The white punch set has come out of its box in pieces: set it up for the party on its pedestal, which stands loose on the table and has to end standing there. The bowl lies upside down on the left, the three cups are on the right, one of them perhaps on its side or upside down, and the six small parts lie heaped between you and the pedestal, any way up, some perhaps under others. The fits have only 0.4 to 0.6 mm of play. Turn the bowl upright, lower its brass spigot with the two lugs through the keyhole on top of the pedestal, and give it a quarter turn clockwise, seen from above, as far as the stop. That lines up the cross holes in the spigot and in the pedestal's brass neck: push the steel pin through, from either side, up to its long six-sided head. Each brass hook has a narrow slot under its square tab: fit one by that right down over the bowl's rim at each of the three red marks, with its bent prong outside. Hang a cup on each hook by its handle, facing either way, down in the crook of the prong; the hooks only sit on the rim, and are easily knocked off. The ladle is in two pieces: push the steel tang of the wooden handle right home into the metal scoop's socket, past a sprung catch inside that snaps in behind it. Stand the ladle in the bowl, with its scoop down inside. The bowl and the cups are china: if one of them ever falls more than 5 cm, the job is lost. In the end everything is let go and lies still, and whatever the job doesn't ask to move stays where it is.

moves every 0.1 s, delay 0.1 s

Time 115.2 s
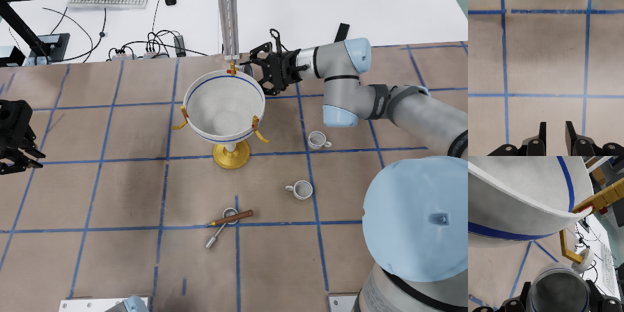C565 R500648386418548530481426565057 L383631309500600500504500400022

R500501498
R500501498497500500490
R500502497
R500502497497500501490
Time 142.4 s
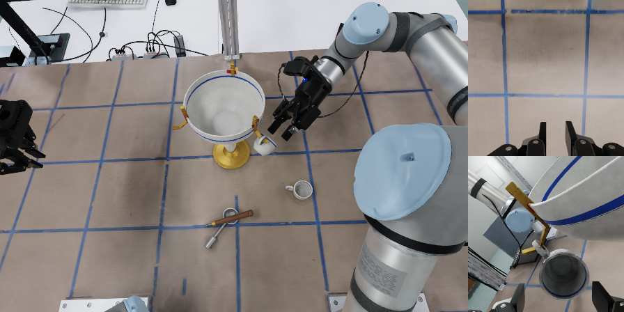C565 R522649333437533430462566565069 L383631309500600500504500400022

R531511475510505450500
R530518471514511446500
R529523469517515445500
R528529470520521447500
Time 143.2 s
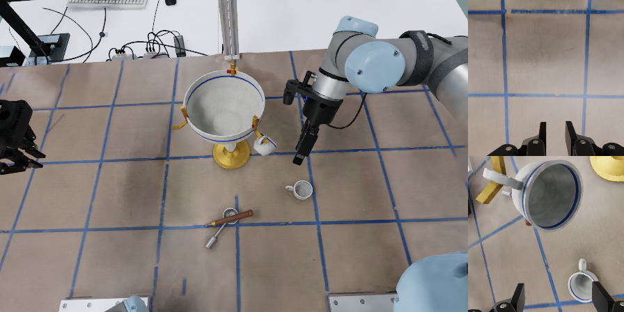C565 R536659320475586455532551580069 L383631309500600500504500400022

R524548473532538468500
R521549476530535475500
R518550479527531481500
R513544484520523487500
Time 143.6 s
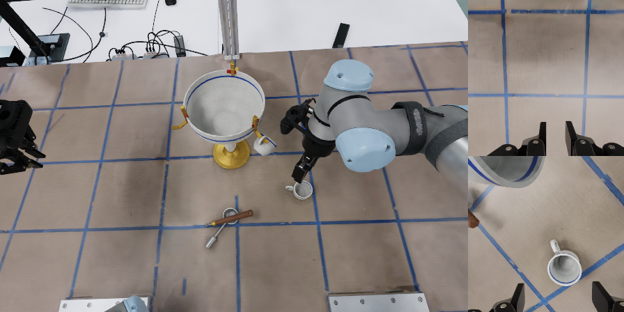C565 R541671314492598484565517574069 L383631309500600500504500400022

R509539488514516492500
R506527493508510495500
R503517496505505498500
R502509498502503499500
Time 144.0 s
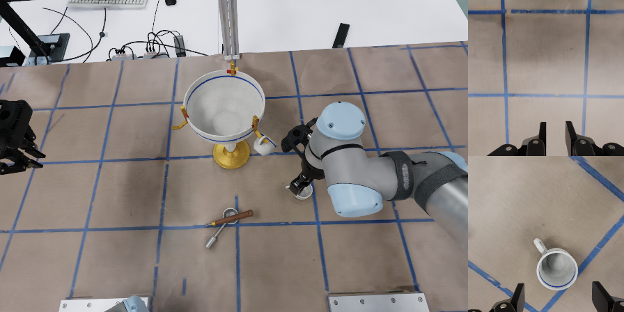C565 R544680311499600499577501564069 L383631309500600500504500400022

R501505499
R501503499
hold
hold
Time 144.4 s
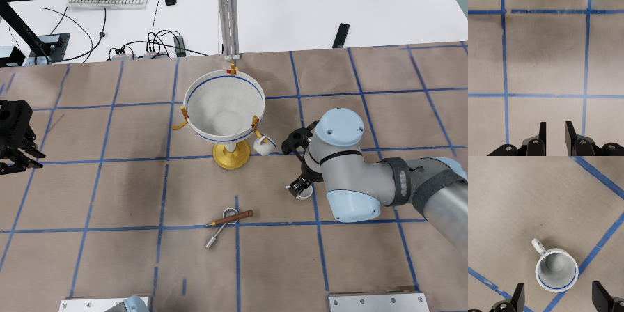C565 R544682311500600500578500562069 L383631309500600500504500400022

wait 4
R500509500
R500518501
R500529501
R501536501
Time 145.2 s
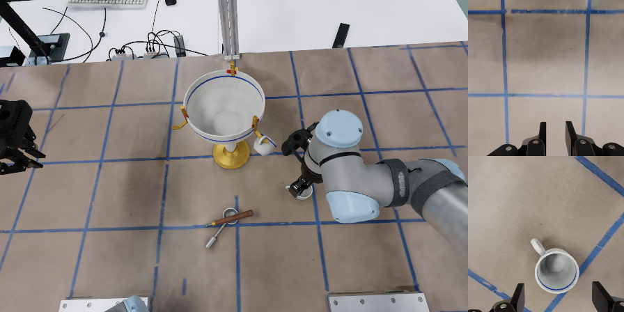C565 R544684311500600500578500562069 L383631309500600500504500400022

R501538500
R501538500
R500532500
R500526500
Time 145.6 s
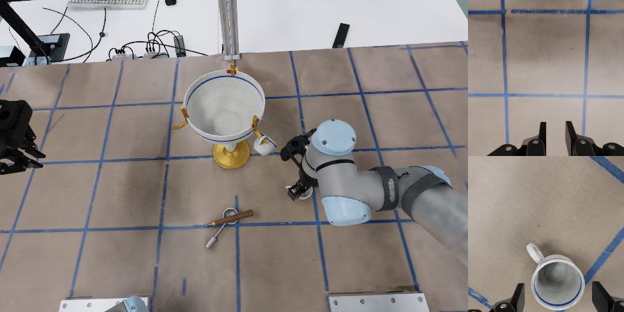C565 R545693311500600500578500562069 L383631309500600500504500400022

R500518500
R500511500
R500506500501500500493
R500502500501500500493
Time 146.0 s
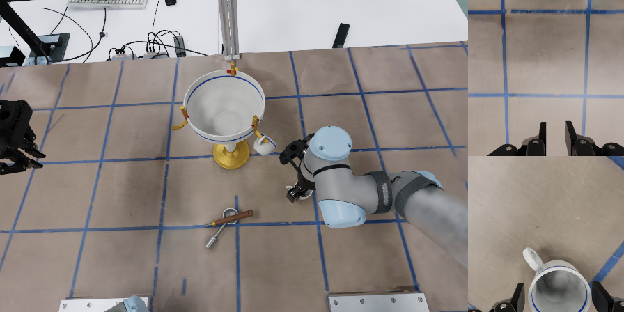C565 R545698311500600500578500562069 L383631309500600500504500400022

R500501500501500500460
R500500500500500500460
R500500500500500500460
R500500500500500500460
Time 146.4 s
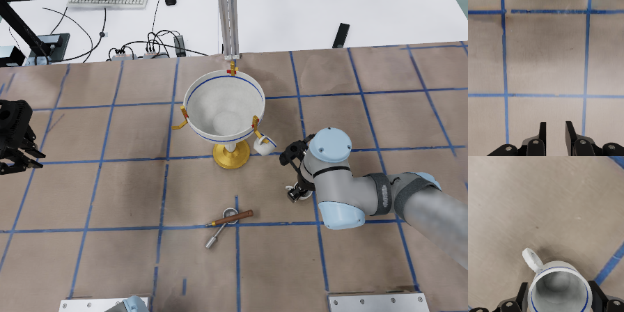C565 R545698311500600501578500562059 L383631309500600500504500400022

R500499500500500500460
R500499500500500500460
R500492500500500500460
R499486500
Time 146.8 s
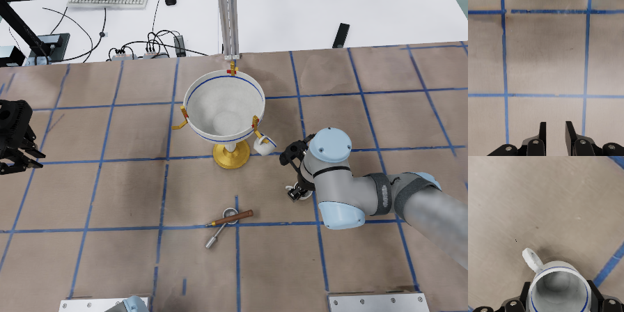C565 R545698311500600501578500562057 L383631309500600500504500400022

R498476497502502499490
R497468495504504499490
R489466488512510499490
R481467483520515499490
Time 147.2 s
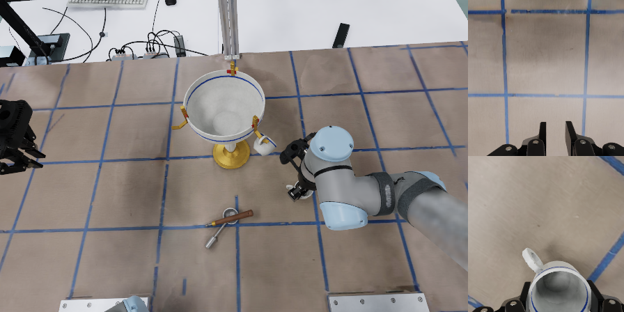C565 R545694310500600502579499561057 L383631309500600500504500400022

R462472481528520503490
R446475482535523507490
R427479488536522513490
R414480494537520518490
